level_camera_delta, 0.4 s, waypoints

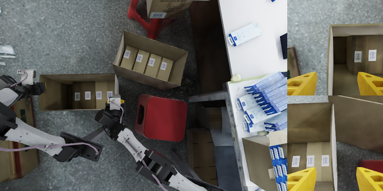R -122 995 28, -6 71 70, 100 7 1, 47. L -554 988 116, -3 94 35, 100 2 3, 48. Camera 848, 4 100 6, 100 -4 0

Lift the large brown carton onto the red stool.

R501525488497499498501 L494505509498501502501
